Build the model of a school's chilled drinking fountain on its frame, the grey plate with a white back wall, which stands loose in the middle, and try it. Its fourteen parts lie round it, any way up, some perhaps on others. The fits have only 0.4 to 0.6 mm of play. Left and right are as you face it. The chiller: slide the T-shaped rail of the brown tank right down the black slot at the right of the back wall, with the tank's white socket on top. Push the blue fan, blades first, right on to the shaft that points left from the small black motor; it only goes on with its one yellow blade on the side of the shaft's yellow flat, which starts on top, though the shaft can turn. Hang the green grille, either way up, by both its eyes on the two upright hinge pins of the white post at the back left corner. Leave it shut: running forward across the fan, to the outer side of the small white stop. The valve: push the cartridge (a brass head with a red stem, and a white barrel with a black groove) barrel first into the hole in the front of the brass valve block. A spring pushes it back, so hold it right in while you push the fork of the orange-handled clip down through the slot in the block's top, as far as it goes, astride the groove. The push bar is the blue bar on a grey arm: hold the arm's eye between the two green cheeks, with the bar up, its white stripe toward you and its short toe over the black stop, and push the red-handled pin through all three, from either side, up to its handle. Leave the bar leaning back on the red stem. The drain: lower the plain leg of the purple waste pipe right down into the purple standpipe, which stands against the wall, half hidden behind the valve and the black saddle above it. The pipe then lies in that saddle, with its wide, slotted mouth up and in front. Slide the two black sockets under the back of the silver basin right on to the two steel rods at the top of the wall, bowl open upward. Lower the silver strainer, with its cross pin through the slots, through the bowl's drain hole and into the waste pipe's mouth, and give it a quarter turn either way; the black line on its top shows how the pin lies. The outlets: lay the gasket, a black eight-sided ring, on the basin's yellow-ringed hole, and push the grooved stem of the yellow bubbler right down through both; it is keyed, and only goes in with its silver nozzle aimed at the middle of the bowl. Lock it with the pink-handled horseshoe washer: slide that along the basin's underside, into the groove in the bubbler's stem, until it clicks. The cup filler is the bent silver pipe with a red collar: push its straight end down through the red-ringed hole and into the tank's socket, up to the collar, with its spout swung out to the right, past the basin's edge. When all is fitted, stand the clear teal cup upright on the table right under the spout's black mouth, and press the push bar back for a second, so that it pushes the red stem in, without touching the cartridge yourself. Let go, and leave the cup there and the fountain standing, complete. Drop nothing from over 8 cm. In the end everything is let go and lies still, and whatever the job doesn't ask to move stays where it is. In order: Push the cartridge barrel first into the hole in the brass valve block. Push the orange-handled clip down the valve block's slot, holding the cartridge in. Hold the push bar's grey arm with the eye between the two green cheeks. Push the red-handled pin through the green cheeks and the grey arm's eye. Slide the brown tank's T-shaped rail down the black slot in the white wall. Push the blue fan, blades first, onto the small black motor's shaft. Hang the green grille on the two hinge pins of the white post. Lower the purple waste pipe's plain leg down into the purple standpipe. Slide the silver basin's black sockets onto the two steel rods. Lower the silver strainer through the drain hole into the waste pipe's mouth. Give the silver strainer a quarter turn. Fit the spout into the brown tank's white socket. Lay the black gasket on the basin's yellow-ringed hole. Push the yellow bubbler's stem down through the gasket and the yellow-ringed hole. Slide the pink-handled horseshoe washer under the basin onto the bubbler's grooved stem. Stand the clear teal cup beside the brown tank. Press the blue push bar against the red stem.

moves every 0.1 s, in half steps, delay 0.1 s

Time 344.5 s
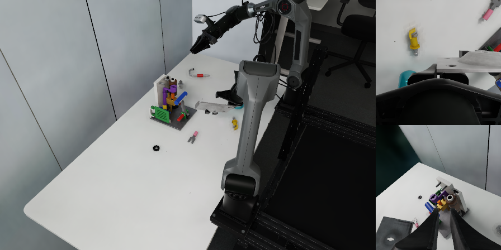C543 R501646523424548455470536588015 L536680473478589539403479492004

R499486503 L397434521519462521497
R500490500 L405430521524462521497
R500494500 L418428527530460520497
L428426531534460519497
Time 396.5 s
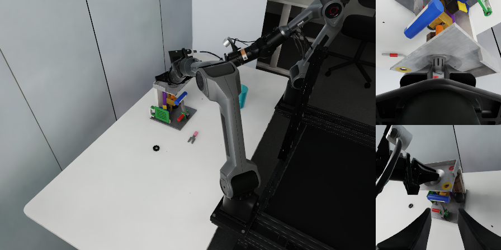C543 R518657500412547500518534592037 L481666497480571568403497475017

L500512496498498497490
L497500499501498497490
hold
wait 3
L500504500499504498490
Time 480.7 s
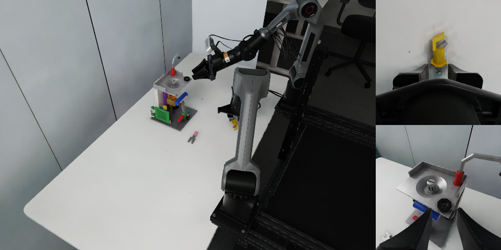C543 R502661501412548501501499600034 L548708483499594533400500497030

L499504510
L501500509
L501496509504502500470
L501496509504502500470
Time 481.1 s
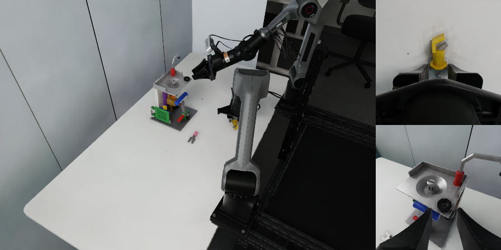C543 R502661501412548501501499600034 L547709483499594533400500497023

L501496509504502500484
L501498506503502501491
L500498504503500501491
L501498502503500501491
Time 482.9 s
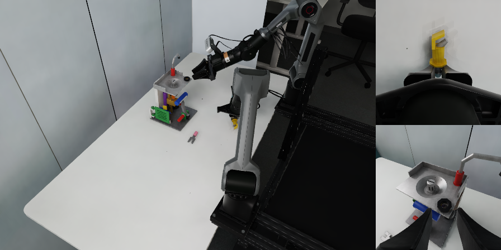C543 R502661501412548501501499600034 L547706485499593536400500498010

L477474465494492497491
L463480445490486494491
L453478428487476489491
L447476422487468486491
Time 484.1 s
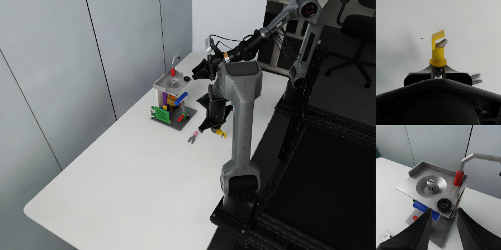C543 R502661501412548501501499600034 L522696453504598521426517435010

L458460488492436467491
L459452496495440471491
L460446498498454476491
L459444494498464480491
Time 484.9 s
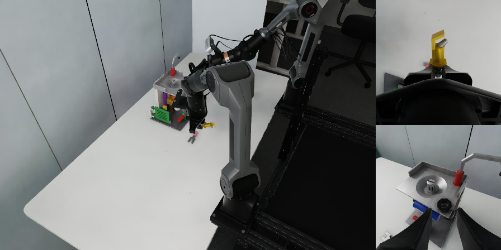C543 R502661501412548501501499600034 L508685448514597519471523407010

R532510456527476503500 L502486508
R535510445535468505500 L503488510
R538514434542460508500 L505488509
R540518426547456509500 L505488509
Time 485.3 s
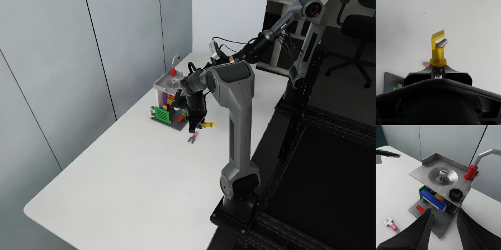C543 R508664495413549496488486598034 L508684447515597519471523407010

R541522420554452513500 L504490507
R540524421555450514500 L501494506
R536524423556450516500
R533526425556450516500
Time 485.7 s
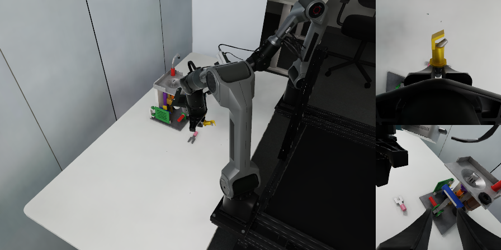C543 R515668483413546485464458583034 L508683448516597520472524407010

R531528426556452516500
R529526427555454519500
R528520428553456520500
R526516429554456522500
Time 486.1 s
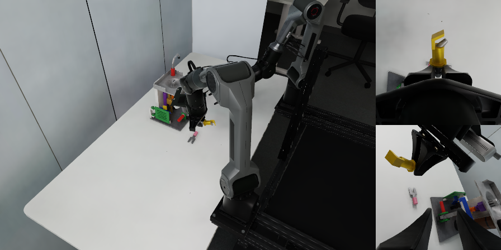C543 R520671471414545475449433554034 L508683449516597521472524407010

R525512428553458523500
R527510427554458524500
R520506428549462525500
R516502433545466522500
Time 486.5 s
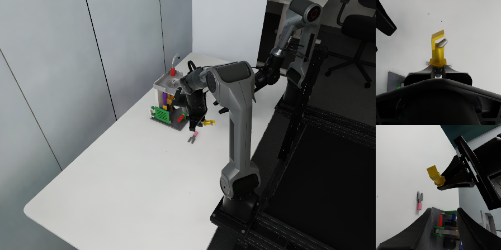C543 R524673459416543466449416519034 L508683449516597521472524407010

R503504438536472518500
R491502441529478518500
R482504453519486512500
R478504466510492508500
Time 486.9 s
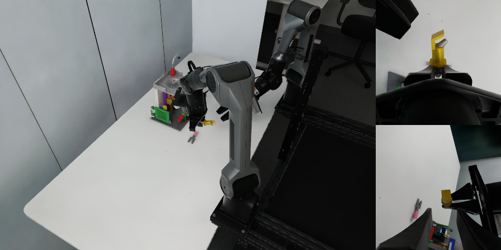C543 R526674450418542461457410493034 L508683449516597521472524407010

R482502481503498505500
R488500488
R492498491
R493496492
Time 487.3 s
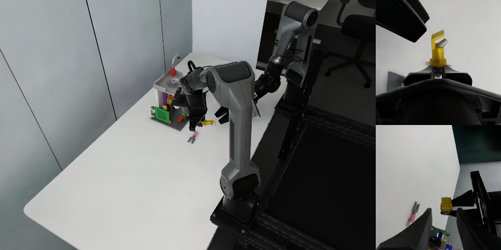C543 R524675448418542460458410490034 L508683449516597521472524407010

R495496491
R495496491
R496498493
R498498497
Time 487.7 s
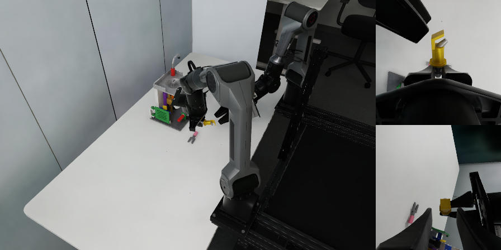C543 R524674447418541460459409490034 L508683449516597521472524407010

hold
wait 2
R488504495501498502500
R476508491502498503500
R473510490503498505500
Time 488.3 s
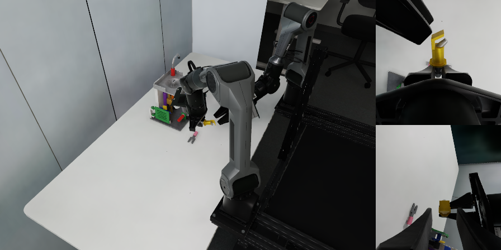C543 R522675446418541460460409490034 L508683449516597521472524407010

R481506495
R484504496
R485506495
R484506496
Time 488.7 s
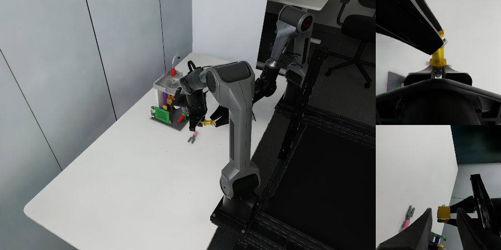C543 R519676445417540460461408489034 L508683449516597521472524407010

R489506497
R486504496
R488506495
R489506497
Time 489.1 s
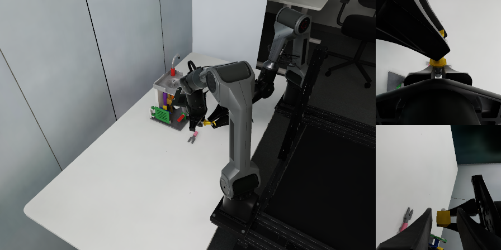C543 R517677443417539460462408489034 L508683449516597521472524407010

R495506499
R498504501
R499502503500498500466
R499502503500498500466
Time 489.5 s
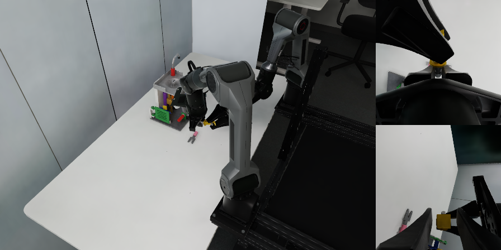C543 R516677443417540460462408489027 L508683449516597521472524407010

R499500503500498500482
R501500502500500500486
R501500502500500500486
R500500500500500500486
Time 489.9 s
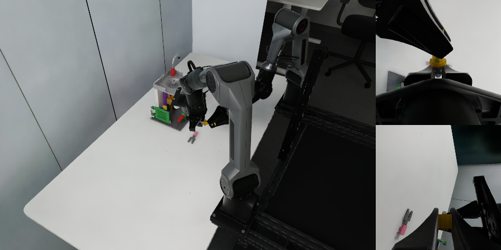C543 R516678443417540460462408488015 L508683449516597521472524407010

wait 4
L500500500500500500514
L500500500500500500513
L500500500500500500510
hold
hold
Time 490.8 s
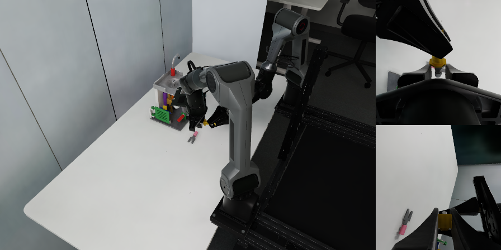C543 R516678443417540460462408488015 L508683449516597521471525407022

hold
R507508528501506495490 L498486497
R516516555504510491490 L496470493
R520524597494528482490 L493450488
R520532630487544473490 L492438482
R513542645473560462490 L497430455
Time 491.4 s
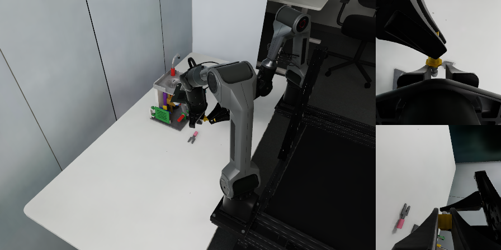C543 R516674447415536461464407492015 L508678451515596525472528408023

R511558658466572450490 L501428423489498497500
R507558651462576446490 L530444381484498496500
R495514598457564462490 L553456381491494496500
R482490561456552472490 L578482403495496499500
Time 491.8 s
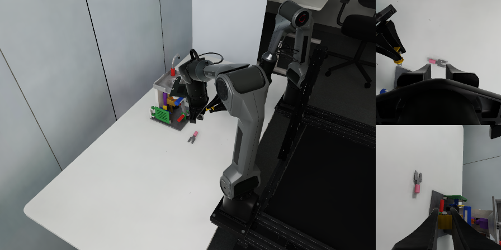C543 R517681471416552485446419523015 L509666440516596523474526407023

R478480545456548477490 L594502427496502500500
R479476531456542477490 L593514462497506502500
R481472523457538479490 L584516490499506503500
R482466513457532479490 L561510509
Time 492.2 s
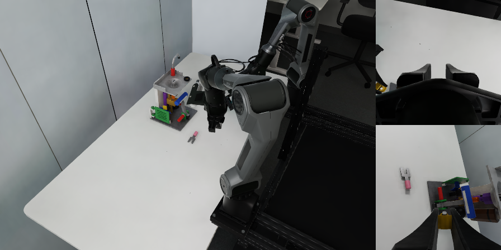C543 R513678478419559494447432550015 L523665429518596520473524407023

R483462507457528479490 L546504510
R483456503460522479490 L522502506
R484452500461520481490 L508502502
R483446498461516481490
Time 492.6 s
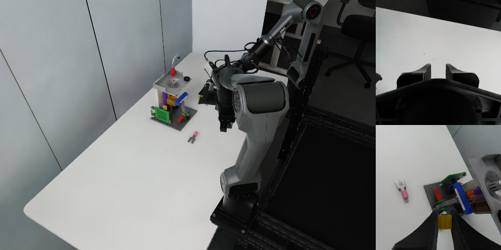C543 R509672480426566493451453573015 L532666430518596520472524407023

R485440497462514483490
R486436499465510483490
R485432502466506485490 L497502499
R485434506469502486490
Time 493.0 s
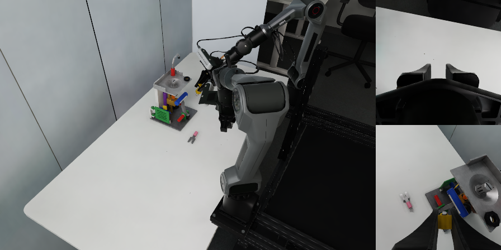C543 R505662481431571486454472584015 L532666430517597520472524407023

R486436508472500488490
R486440513476498491490
R486444515479496492490
R486452520483494494490
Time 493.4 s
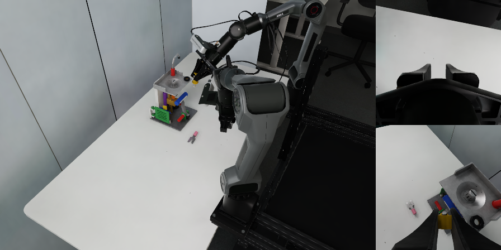C543 R502653484433571479456485589015 L532666430516597520472524407023

R486460524485494495490
R485470530488494495490
R482476533488494495490
R481488539489492497490
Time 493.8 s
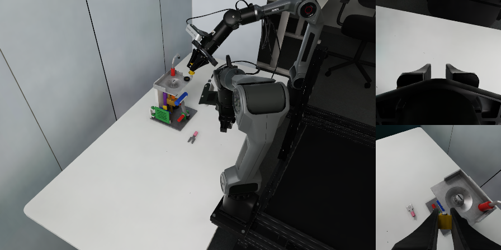C543 R498646491435571473456493589015 L532666430516597520472524407023

R479496543490492499490
R482512533493494500490
R488522523494494501490
R493524508496494500490
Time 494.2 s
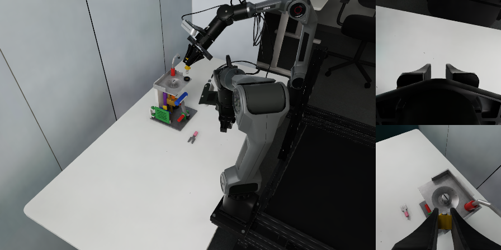C543 R494647499435570470455497589015 L532666430516597520472524407023

R498522501496496500490
R501522497
R502522496
R502516496
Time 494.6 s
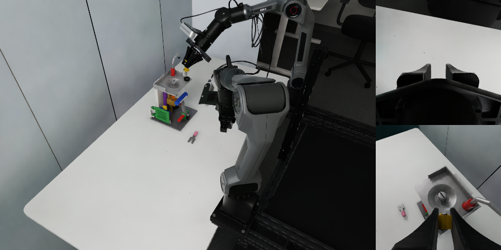C543 R493650501435570469454497589015 L532666430516597520472524407023

R503508494
R503504494
R502502492
R502502492
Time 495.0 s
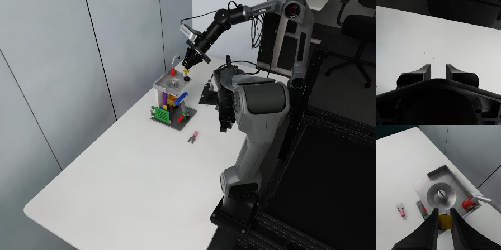C543 R493651501435570469454497589015 L532666430516597520472524407023

R504502491
R503502494
R503502494
R502500496
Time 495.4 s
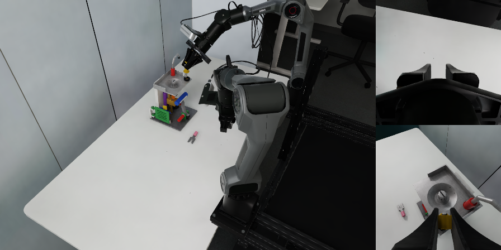C543 R493651501435569468454498589015 L532666430516597520472524407023

R502502496
R502502496
hold
R503492501503500494490
R503484505506502487490
R501484506505502488490
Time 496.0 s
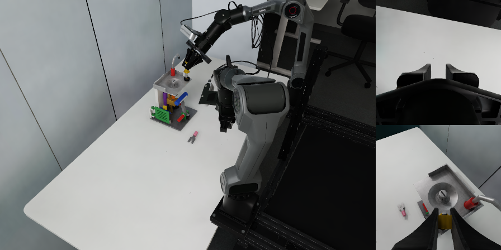C543 R493651501437571468454498589015 L532666430516597520472524407023

R498488504503502494490
R498498497
R496504493
R495508491503498501490
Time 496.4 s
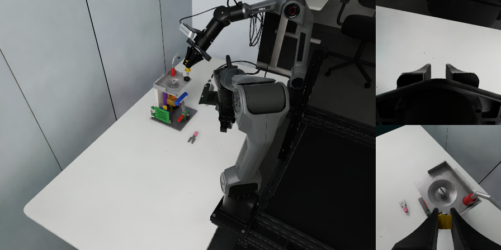C543 R494651502440574469455500589015 L532666430516597520472524407023

R494506494
R495504496
R495500499
R495500499
